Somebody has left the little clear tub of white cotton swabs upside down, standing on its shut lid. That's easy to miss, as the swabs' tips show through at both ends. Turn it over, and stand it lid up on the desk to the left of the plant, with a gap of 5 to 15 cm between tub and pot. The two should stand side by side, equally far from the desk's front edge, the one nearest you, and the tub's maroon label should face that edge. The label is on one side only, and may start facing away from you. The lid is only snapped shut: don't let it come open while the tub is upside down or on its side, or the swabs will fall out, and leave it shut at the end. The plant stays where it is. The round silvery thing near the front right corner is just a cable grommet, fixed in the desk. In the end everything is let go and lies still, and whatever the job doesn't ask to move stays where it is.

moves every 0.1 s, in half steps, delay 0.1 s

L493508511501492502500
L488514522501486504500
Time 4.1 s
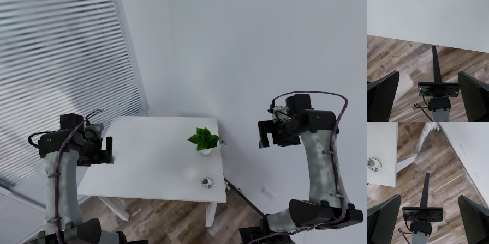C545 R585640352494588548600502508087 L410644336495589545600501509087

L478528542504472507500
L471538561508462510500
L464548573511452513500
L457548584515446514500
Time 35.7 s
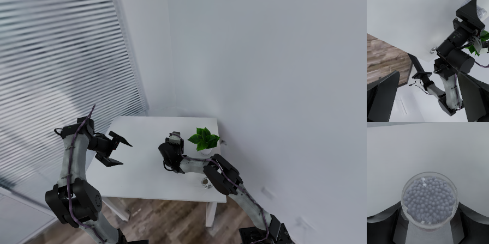C545 R482699404514520597599503486053 L426659355542585531545451575086

R499492498 L497504503
R500494500 L497504503
R500494500 L497502503
R498494499 L499502504
R499494498 L499502504
R499494498 L499502504
R499496498 L497502503
R498496499 L497502503
L499502504
R499496498 L499502504
R499496498 L499502504
R499496498 L497502503
R498512501499498496490 L497502503
R495524503500498494490 L499502504
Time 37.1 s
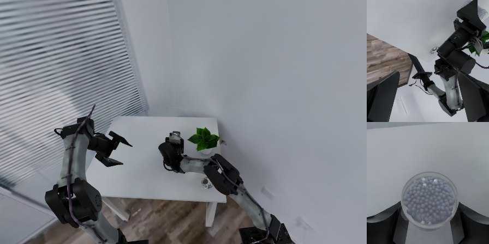C545 R482698404514519597599503485053 L426659355541585531545451575086

R495528503500498494490 L499502504
R495534503 L499502504
R493542504499498496490 L497502503
R493548504 L497502503
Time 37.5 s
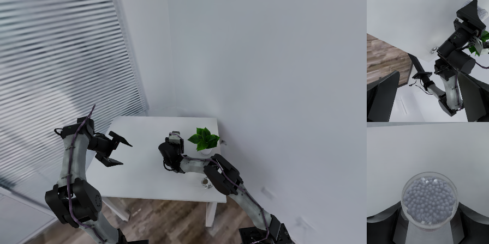C545 R482698404514519597599500486053 L426659355541585531545451575086

R493554504 L499502504
R493556504 L499502504
R493562504 L499502504
R493570502 L497502503
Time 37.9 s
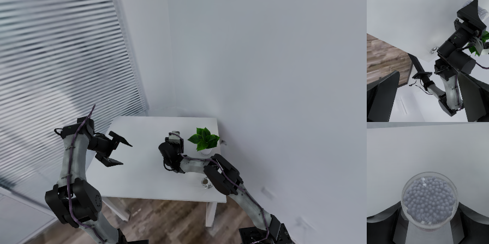C545 R482698404514519597599500486053 L426659355541585531545451575086

R493572502 L497502503
R493568502 L499502504
R495562503 L499502504
R495556503 L499502504
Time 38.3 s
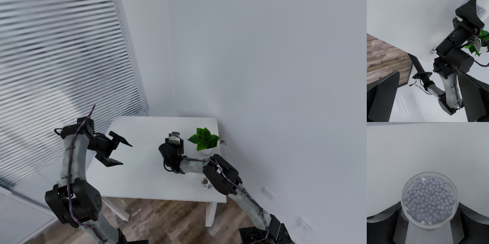C545 R482700404514519597599500486053 L426659355541585531545451575086

R495554503 L497502503
R496556501 L497502503
R496556501 L499502504
R496556501 L499502504
R496556501 L499502504
R496556501 L497502503
R496556501 L499502504
R496556501 L499502504
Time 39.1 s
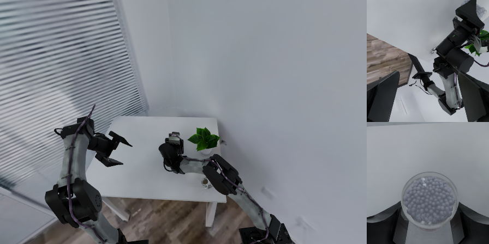C545 R481700404513518597599500486053 L426659355541585531545451575086

R496552501 L499502504
R496536501 L497502503
R496512501 L497502503
R493500502 L499502504
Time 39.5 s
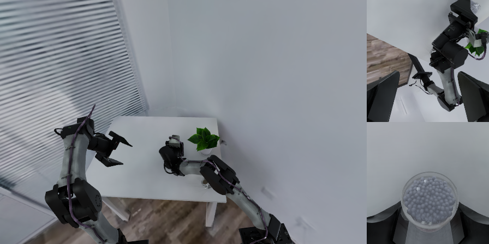C545 R482707404514520597599498486053 L426659355541585531545451575086

R493500502 L499502504
R493500502 L499502504
R493500502 L499502504
R493500502 L499502504
R493500502 L499502504
R496502501 L499502504
L499504504
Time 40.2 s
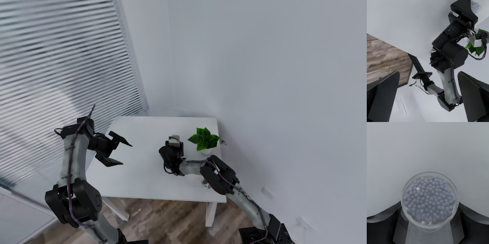C545 R481707404514519597599498486053 L426658355541585531545451575086

L499504504
L499504504
L499504502
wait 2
R498502499501500498534
R498500499501500498534
R498500499501500498525
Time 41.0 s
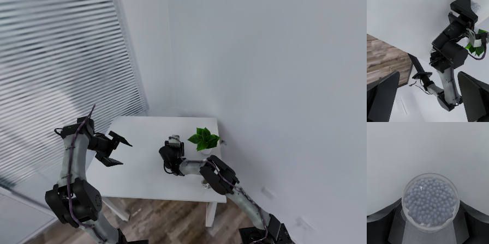C545 R481707404514519597599499486073 L426659355541585531545451575086

hold
hold
R501504498
R501504498
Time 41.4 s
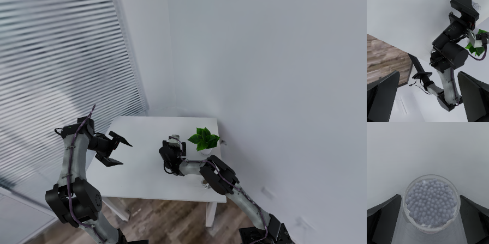C545 R481707405514518597599499486086 L426659355542585531545451575086

R496488482
R494472467
R494450445
R494430422
R493410405
R494392401
R502398409501506504500
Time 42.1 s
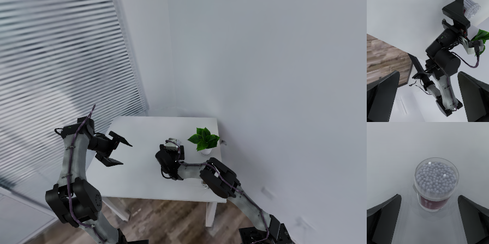C545 R478702395512519597599497489086 L426659355542585531545451575086

R514416417498508501500
R523442432497508497500
R528456441498508493500
R530470458498508493500
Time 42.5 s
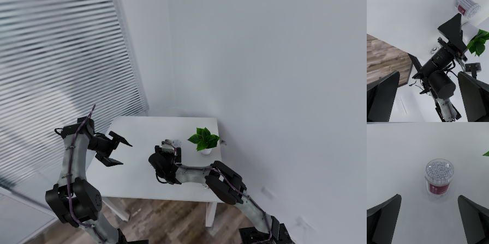C545 R474691384511518598599501489086 L426659355542585531545451575086

R529474470498506493500
R528474481499506496500
R528470483499506498500
R525468484
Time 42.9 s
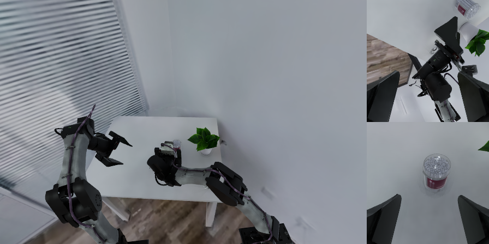C545 R475691382512519597599499488086 L426659355542585531545451575086

R525468484
R523466485
R523464485
R523464485
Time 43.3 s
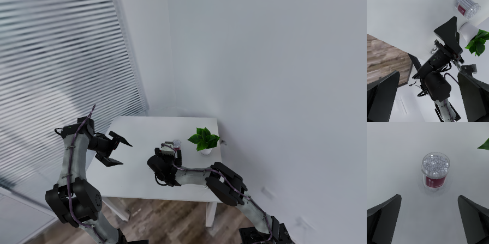C545 R475692381512520597599498488086 L426659355542585531545451575086

R523464485
R523464485
R523464485
R518466486
R513476491
R506494493
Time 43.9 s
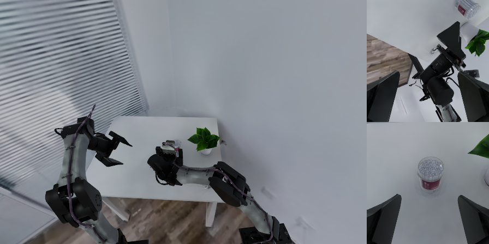C545 R477687380514519597599499486086 L426659355542585531545451575086

R505508495
R504510495
R504510495
R504508495
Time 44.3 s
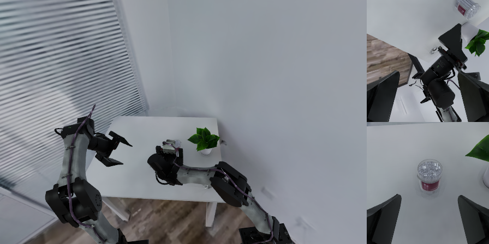C545 R478687380514519597599499485086 L426659355542586531545451575086

R504508495
R501508496
R501506496
R501506496
R501506496
R501506496
R501506496
R501506496
R501506496
R501506496
R501506496
R501504498
R502504499
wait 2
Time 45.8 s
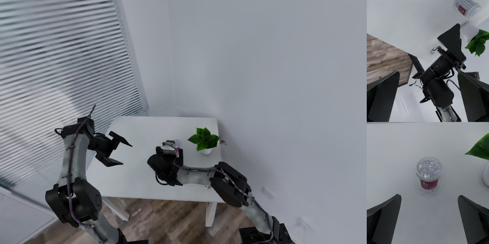C545 R478687380514519597599498486086 L426659355542586531545451575086

hold
hold
hold
hold
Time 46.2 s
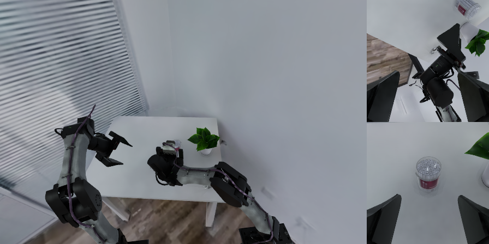C545 R478688380514519597599498486086 L426659355542586531545451575086

hold
hold
hold
hold
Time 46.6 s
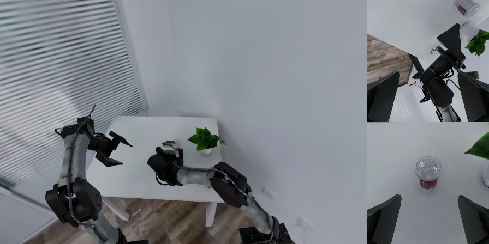C545 R478688380514519597599498486086 L426659355542586531545451575086

hold
hold
hold
hold
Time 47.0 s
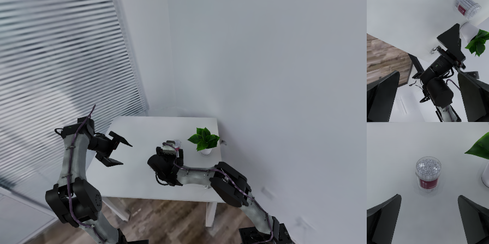C545 R478688380514519597599498486086 L426659355542586531545451575086

done
